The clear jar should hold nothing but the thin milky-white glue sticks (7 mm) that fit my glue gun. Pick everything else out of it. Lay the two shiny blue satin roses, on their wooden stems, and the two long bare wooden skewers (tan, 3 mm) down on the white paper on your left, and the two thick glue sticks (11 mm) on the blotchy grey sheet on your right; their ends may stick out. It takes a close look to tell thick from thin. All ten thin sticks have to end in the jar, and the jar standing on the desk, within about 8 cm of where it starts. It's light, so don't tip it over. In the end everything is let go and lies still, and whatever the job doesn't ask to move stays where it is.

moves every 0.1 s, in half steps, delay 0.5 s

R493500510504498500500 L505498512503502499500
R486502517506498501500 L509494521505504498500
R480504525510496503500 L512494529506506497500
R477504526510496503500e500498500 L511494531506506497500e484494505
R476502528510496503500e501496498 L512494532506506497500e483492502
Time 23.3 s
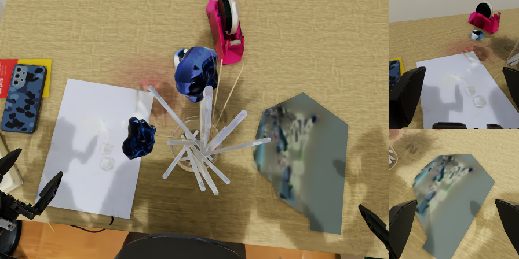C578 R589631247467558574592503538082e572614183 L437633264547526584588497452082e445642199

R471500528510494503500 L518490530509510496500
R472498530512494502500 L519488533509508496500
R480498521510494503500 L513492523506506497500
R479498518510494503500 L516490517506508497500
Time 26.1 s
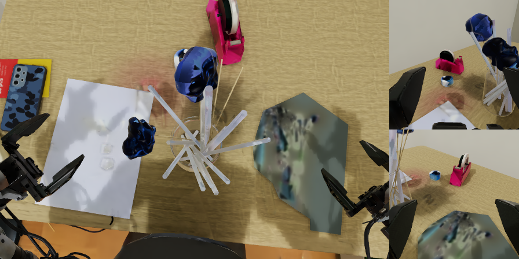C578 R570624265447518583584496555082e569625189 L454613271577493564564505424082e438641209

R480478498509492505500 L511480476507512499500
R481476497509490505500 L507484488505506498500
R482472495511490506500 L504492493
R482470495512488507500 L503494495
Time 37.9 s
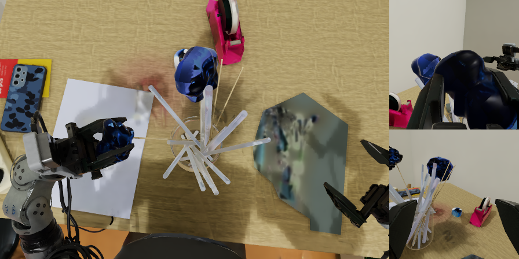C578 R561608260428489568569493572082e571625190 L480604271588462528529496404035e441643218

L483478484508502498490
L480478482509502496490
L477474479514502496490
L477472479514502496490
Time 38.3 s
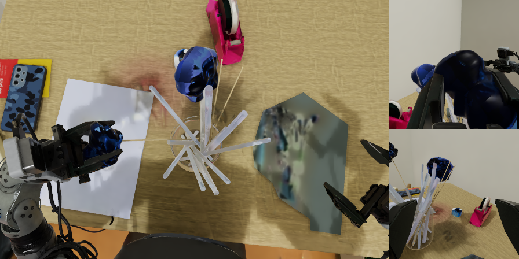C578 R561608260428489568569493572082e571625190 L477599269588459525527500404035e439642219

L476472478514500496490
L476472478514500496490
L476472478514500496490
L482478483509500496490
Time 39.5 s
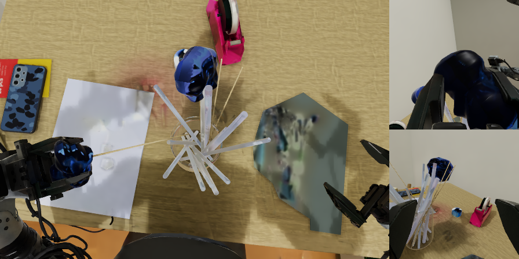C578 R561608260428489568569493572082e571625190 L470590261587454517526514404035e436640218

hold
hold
L496492491504500500490
L493486480511502501490
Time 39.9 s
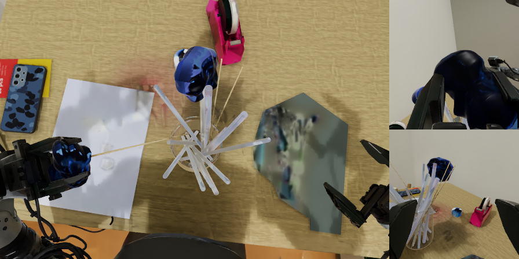C578 R561608260428489568569493572082e571625190 L470590261587453517526514404035e436640218

L490480472515504501490
L488480471516504500490
L487480473514502499490
L487480473514502499490
L493486480512502499490
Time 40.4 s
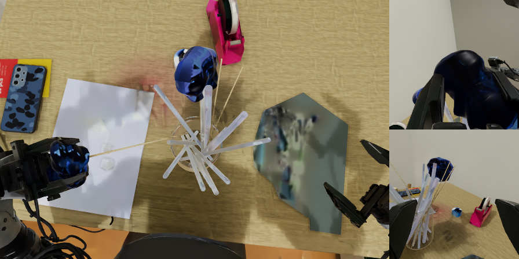C578 R561608260428489568569493572082e571625190 L469589260587453516526516405035e436640218

L495484479512500504490
L496482478512498507490
L498478474513498509490
L499478472513498509490
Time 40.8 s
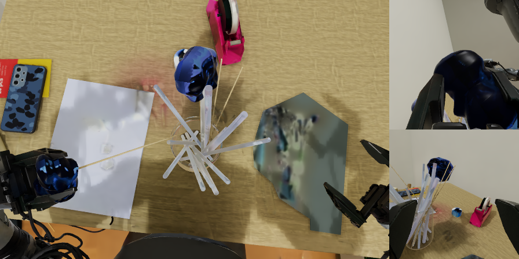C578 R561608260428489568569493572082e571625190 L467585255587451509524525406035e434638218

L499478472513498509490
L500482479511498506490
L501486482509492516490
L502488483507486529490
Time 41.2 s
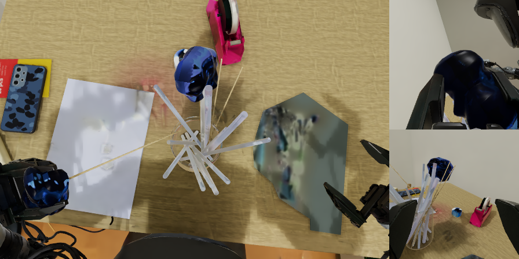C578 R561608260428489568569493572082e571625190 L466582251588454506523533408035e432637218

L507490492507480538490
L505492503507478538490
L509496516507476538490
L513500527507476538490
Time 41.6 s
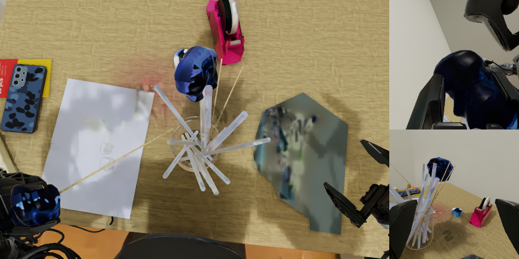C578 R561608260428489568569493572082e571625190 L466579247590458504523540411035e430634218

L507500524503482524490
L505504528503484520490
L503508531504486518490
L508512536506484523490
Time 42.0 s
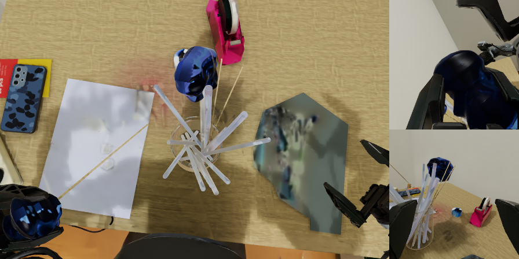C578 R561608260428489568569493572082e571625190 L468577245597478511521549415035e424626216

L504510530504488518490
L504514530505490516490
L504518530505492516490
L505522532506492519490
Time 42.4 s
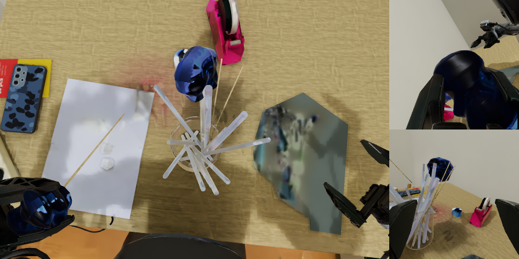C578 R561608260428489568569493572082e571625190 L471578248598495519519555419035e421619217

L507524533505492521490
L505520528505492516490
L502522526506492515490
L500524525506494515490
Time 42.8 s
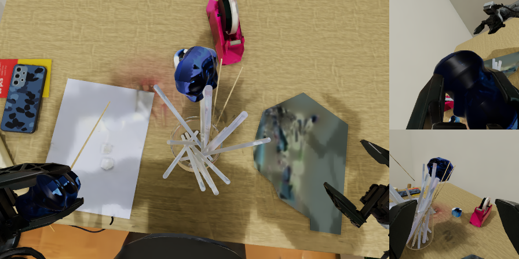C578 R561608260428489568569493572082e571625190 L472580253597505524517559421035e420616219

L501528528507494517490
L501530528507494517490
L501530528507494517490
L499522522504494514490
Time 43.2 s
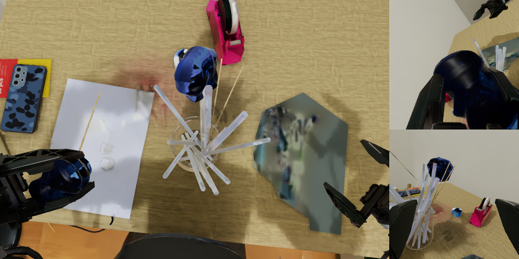C578 R561608260428489568569493572082e571625190 L474583257595515527512563423035e420614220

L498524520504496514490
L497528519506496515490
L496532520508498515490
L496532520508496515490
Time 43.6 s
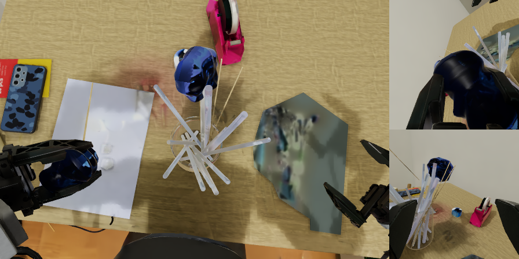C578 R561608260428489568569493572082e571625190 L474588260593522529508567426035e420613220

L496534520507496517490
L495530518506496515490
L493530517508498515490
L493530517508498515490
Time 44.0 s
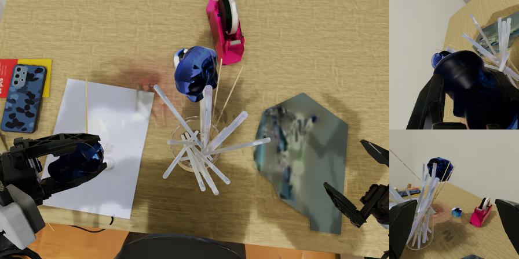C578 R561608260428489568569493572082e571625190 L475592263591529531503569428035e419613220

L493534517507498517490
L493534517507498517490
L494534515507500517490
L492530514506500515490
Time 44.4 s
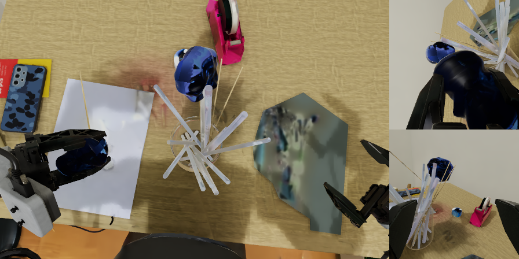C578 R561608260428489568569493572082e571625190 L475597265588536532496571430035e420614220

L492530511506500515490
L489530512506500515490e499494488
L488532514508500515490e498492487
L490532515509500516490
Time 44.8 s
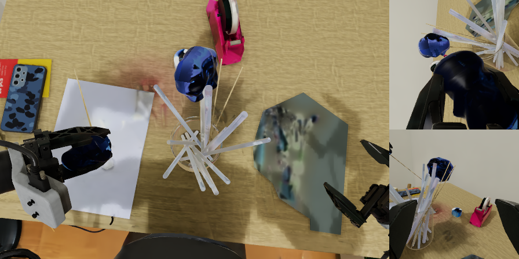C578 R561608260428489568569493572082e571625190 L474603267584543532489573432035e420614220

L490530515510500515490
L491526513509500514490
L487526511507500513490
L485528510506500515490
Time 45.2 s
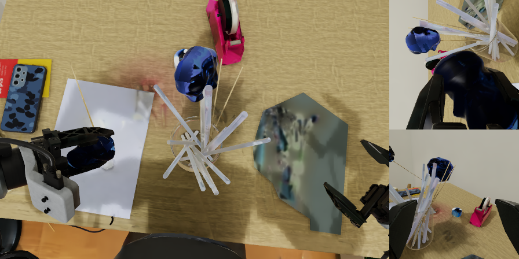C578 R561608260428489568569493572082e571625190 L474609268581549531481572434035e420614219

L484532509507502517490
L485534508507502517490
L485534508507502517490
L486526509504500514490e498492495
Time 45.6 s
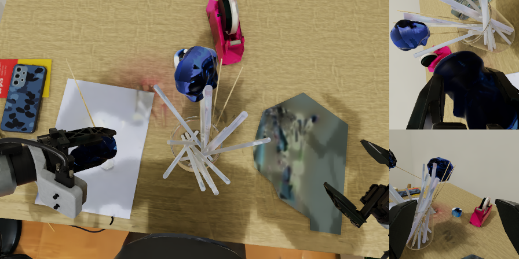C578 R561608260428489568569493572082e571625190 L473614269577555532474573437035e420614218

L485526508506502515490e497490494
L483526507506504515490
L481526506508504515490
L479530505507504517490
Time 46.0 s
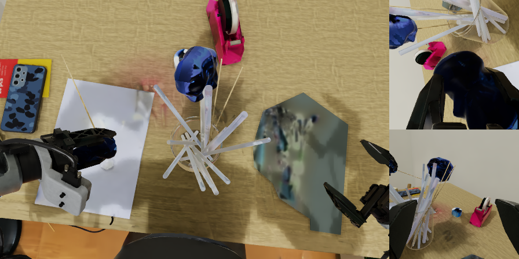C578 R561608260428489568569493572082e571625190 L471619270573561531466572440035e420614218

L480532503507504517490
L482526504504504514490
L483524502504504514490
L478526502503504515490
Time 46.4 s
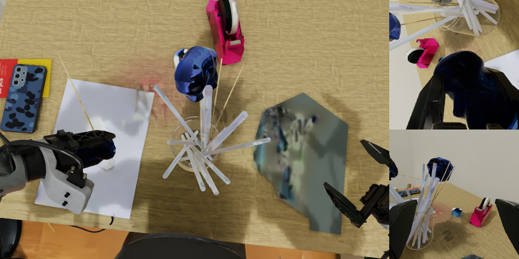C578 R561608260428489568569493572082e571625190 L469624270569566530458570442035e419613217

L477528501505506516490e498490495
L475530500505506516490e498490492
L477528501507506517490
L482518504507504513490
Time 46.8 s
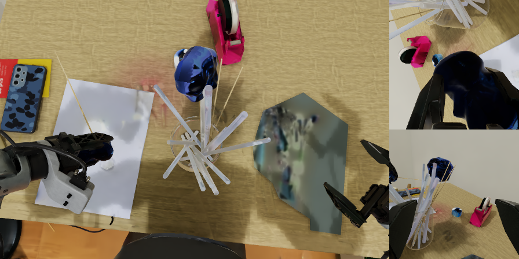C578 R561608260428489568569493572082e571625190 L467629270564571529450568446035e419614216

L481520501504504514490
L479522498504504514490
L473526495503506515490
L472526496502508517490
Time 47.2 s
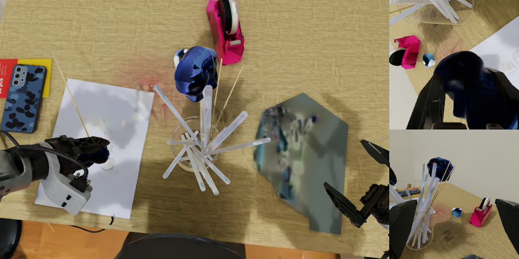C578 R561608260428489568569493572082e571625190 L464634269559576527442563448035e419613216

L472526496502508517490
L479520498502506513490
L477518497502504513490e498490495
L473518495501506514490e498488495
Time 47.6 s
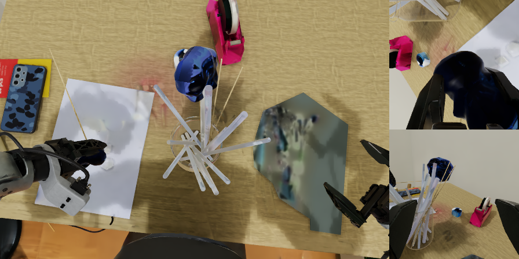C578 R561608260428489568569493572082e571625190 L461638268554580527436560452035e419613215

L471518495502508517490
L471516498505508516490
L472520494504508518490
L480516496502504513490
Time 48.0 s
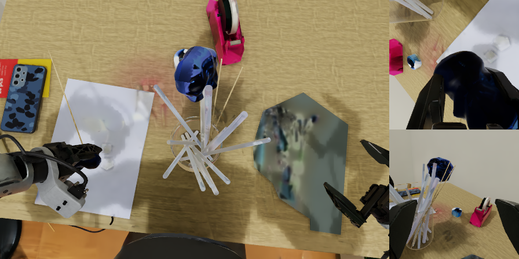C578 R561608260428489568569493572082e571625190 L457642267549584524429554456035e419613215

L478516495500506513490
L474516493499506515490
L469520490499508518490
L469520490499508518490
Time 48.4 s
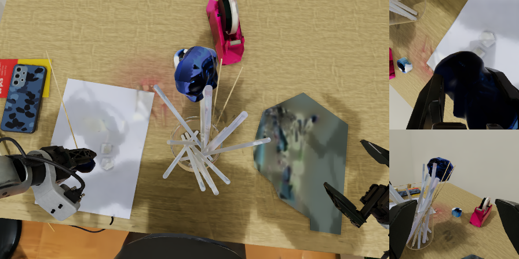C578 R561608260428489568569493572082e571625190 L453646265542588522422548459035e419612215

L469518490499508518490
L469520490499508518490
L470520488499508518490
L470522488497508519490e498490499
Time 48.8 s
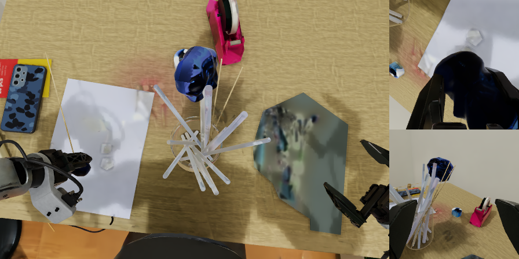C578 R561608260428489568569493572082e571625190 L450649264537591520417541463035e419612214

L470522488497508519490e498488499
L473518492498508517490
L476520494499508515490
L475522491498508517490
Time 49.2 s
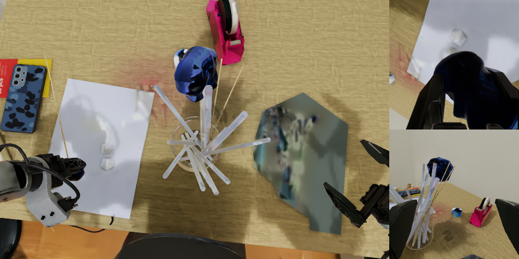C578 R561608260428489568569493572082e571625190 L446652262529594517411533467035e419612214

L473524490497508519490
L473526490497508519490
L476524494496508516490
L478524495496506516490
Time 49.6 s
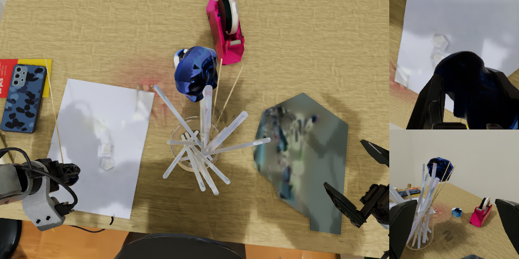C578 R561608260428489568569493572082e571625190 L442656259520597513407523472035e419611214

L481524494497506514490
L481524494497506514490
L484522496498506512490
L483518498498506512490
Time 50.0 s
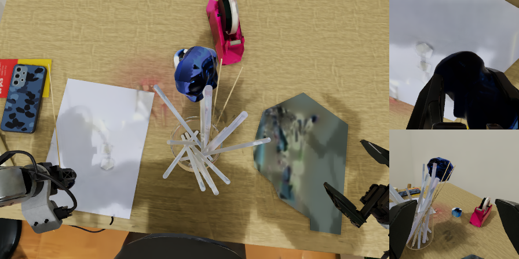C578 R561608260428489568569493572082e571625190 L438660257512599510404514476035e419611214

L486516497499504511490
L486516497499504511490
L488514498498504508490
L488512501498504508490
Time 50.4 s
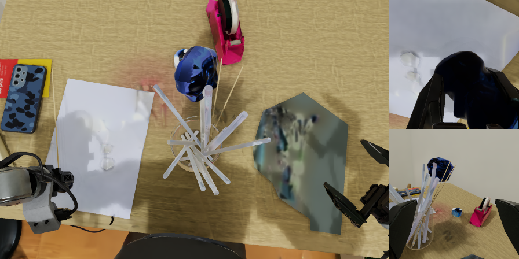C578 R561608260428489568569493572082e571625190 L435664256504600507402506480035e419613215

L491512500499502506490
L490510501501502507490
L490510501501502507490
L492510502501502507490
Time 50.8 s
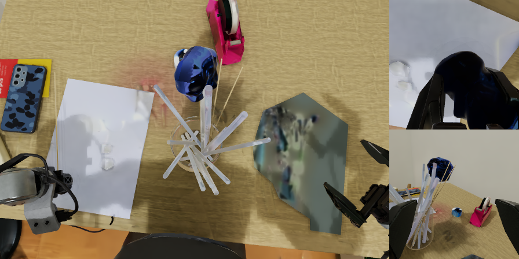C578 R561608260428489568569493572082e571625190 L433667255499600505401500483035e420614215

L493510501499502506490
L493510501499502506490
L490510501501502507490
L490510501501502507490
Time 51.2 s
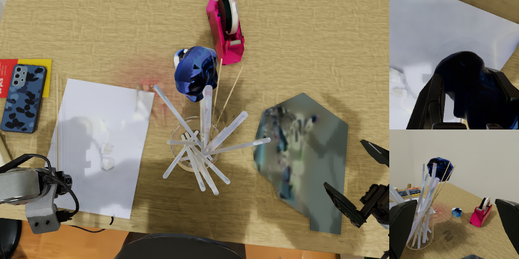C578 R561608260428489568569493572082e571625190 L432669255496600504401496485035e420615216

L490510501501502507490
L492510502499504506490
L492508502499502506490
L495506502500500504522
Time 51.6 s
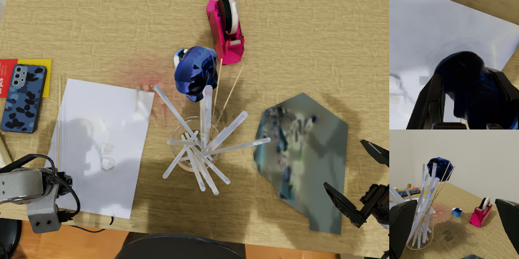C578 R561608260428489568569493572082e571625190 L432670254493600503401493487035e420616216

L495502502501500503522
L495500504504500502519
L495500504
L495498504
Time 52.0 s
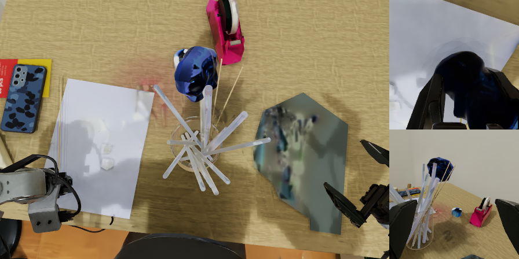C578 R561608260428489568569493572082e571625190 L431672254490599502401490489035e420617217

L498498504
hold
hold
hold
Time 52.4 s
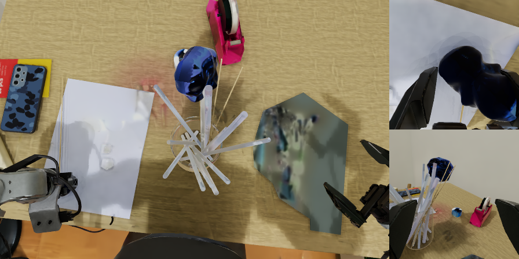C578 R561608260428489568569493572082e571625190 L431673254489599502401489490056e420617217

hold
hold
L501488498
L504476497
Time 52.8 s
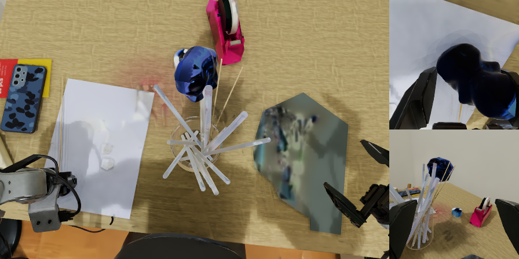C578 R561608260428489568569493572082e571625190 L430672255489599503401489490056e420617217

L506466497
L509464500
L509464500
L508472502
L510472499503498495500
L511470497504498493500
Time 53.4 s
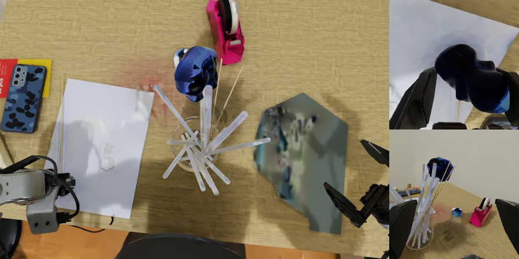C578 R561608260428489568569493572082e571625190 L430670254488599503401488490056e420615216

L512466495504498493500
L512464495505498491500e498470487
L511468497504498493500e497470489
L520474497505492482500
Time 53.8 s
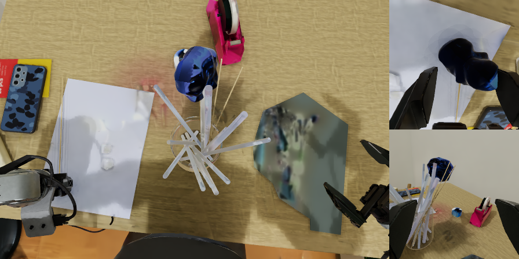C578 R561608260428489568569493572082e571625190 L431665253488599503401488490056e419611216

L530482496505486473500
L529488488502486471500
L530492487498486470500
L533494489495482468500
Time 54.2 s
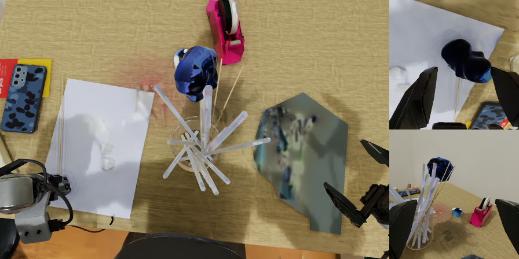C578 R561608260428489568569493572082e571625190 L431660251490599503401491489056e419608213

L531496489495482472500
L533496490493482471494
L534494491492482468494
L530496491491482470500
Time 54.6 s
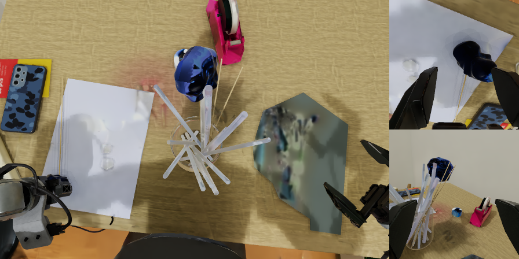C578 R561608260428489568569493572082e571625190 L435657250502600505402503482056e419607210

L533496490488482471500
L535496489488480468500
L532496492487482473500
L531496494488480471494
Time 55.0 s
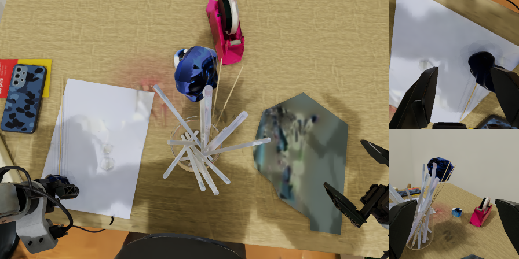C578 R561608260428489568569493572082e571625190 L440657248517598503405518473053e419608208

L533496493485480469494
L531496494487482473500
L531498494486482472500
L534498496485480469500
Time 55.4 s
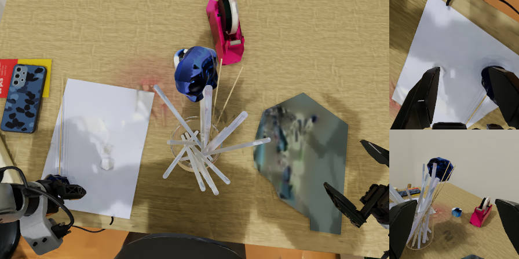C578 R561608260428489568569493572082e571625190 L445656247533595500412530463051e419607207

L529498497487482473500
L530496500486482472494
L533496502483480468494
L526498503485484474500
